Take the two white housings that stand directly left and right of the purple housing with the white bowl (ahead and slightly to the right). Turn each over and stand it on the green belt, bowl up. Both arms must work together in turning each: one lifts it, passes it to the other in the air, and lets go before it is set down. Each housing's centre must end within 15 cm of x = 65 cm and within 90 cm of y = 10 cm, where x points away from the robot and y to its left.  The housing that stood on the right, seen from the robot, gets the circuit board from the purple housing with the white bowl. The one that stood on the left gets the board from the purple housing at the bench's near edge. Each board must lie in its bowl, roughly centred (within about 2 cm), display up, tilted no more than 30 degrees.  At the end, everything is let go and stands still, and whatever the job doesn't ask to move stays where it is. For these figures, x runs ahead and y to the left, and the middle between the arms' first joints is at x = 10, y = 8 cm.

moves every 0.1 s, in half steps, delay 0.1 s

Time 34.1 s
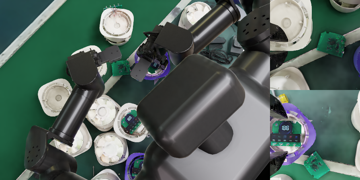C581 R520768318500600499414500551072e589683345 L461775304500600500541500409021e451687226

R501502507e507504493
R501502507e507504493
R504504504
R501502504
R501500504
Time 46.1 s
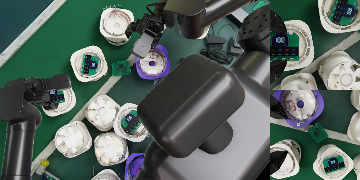C581 R507750335471596500414474545070e602669351 L424765282508600502525500403061e437674200

R535494511500504503500 L500528503
R515496505 L503512503
R505498506 L503504503
L501500504
L503498506
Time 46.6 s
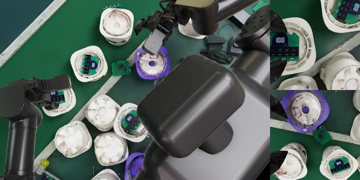C581 R513749337469595500416473547070e610662350 L423771282508600502525500403061e438676203

L503498506
L504498504
L503498503
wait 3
L503508503
L505518506
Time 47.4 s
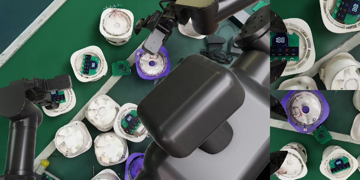C581 R513749337469595500416473547070e610662350 L423771283508600502525500403061e438676203

L507522502
L503520497
L500516497
L501516499
L501510499
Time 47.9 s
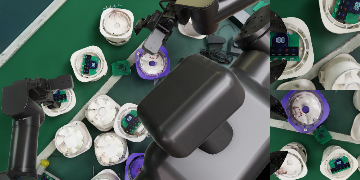C581 R513749337469595500416473547070e610662350 L424775283508600502524500403061e439678205

L502504496
hold
hold
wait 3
L499502499499498499514
L500500500500498500510
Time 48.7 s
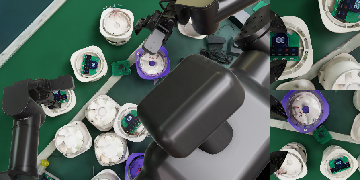C581 R513749337469595500416473547070e610662350 L424776283508600502525500403061e439678205

L501500501500500500508
hold
hold
hold
hold
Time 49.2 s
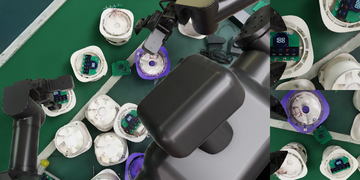C581 R513749337469595500416473547070e610662350 L424776283508600502525500403069e439678204

L499482501
L499464501
L499428490504496502500
L505400479507492502500
L520416441514480503500
L538444408522470507500
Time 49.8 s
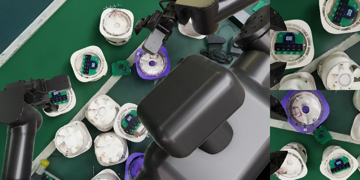C581 R513749337469595500416473547070e610662350 L425760279507600506530504405069e437672194

L549466382521466505500
L553468386522466504500
L544474403518472505500
L539480418513478502500
L526486446508486500500
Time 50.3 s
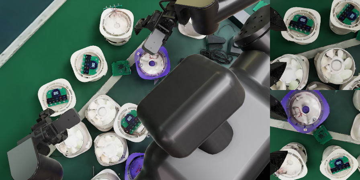C581 R513749337469595500416473547070e610662350 L434751254497596527556524421069e443658161

L513492464504492502500
L506496483
L502500493
hold
hold
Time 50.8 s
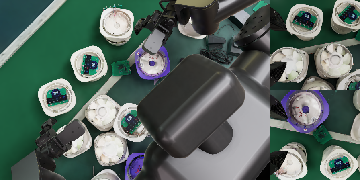C581 R513749337469595500416473547070e610662350 L437749248495595530560527424069e445650155

hold
hold
hold
hold
hold
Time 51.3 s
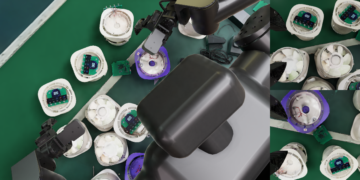C581 R513749337469595500416473547070e610662350 L437749248495595530560527425069e445650155

hold
hold
hold
hold
hold
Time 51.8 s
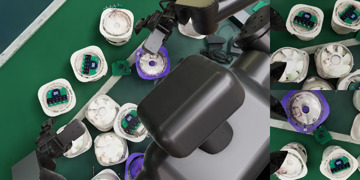C581 R513749337469595500416473547070e610662350 L437749248495595530560527425069e445650155

done
